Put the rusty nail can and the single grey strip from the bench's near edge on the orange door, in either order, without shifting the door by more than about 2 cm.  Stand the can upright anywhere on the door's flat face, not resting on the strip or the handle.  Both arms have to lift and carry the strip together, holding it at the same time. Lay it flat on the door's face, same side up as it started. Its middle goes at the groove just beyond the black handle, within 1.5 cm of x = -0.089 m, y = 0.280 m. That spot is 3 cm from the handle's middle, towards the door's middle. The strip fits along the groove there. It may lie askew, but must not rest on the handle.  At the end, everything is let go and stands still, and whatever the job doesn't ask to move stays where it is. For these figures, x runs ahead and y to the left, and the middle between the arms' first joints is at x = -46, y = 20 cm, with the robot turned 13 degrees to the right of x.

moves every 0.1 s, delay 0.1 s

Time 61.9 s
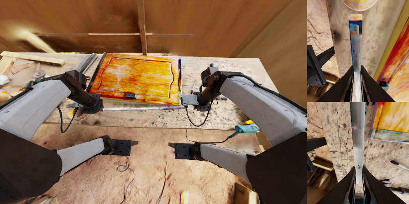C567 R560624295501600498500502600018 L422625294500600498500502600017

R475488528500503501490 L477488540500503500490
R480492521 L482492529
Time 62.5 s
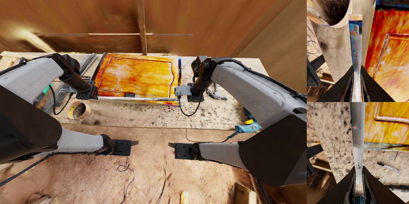C567 R551619305502600499504501600018 L413620311500600499505501600017

R479499521500503501490 L481498532499503500490
R478501521500503501490 L480500532499503500490
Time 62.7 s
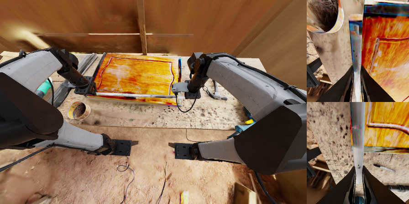C567 R548618308502600499506501600018 L410619317500600499506501600017

R475502526500503501490 L476501538499503500490
R479503523 L480503530
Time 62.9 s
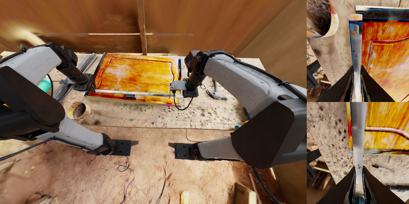C567 R545618311502600499508501600018 L408618322500600499509501600017

R479509521500502501490 L480509529499502500490
R478514520499502501490 L480514529499503499490
